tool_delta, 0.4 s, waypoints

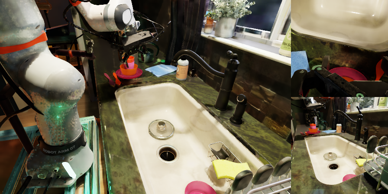R -53 309 839, 17 97 20, -89 23 -40, 88. Camera 454, 0 52 85, 100 0 0

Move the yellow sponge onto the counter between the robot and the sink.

R673513537502502475501
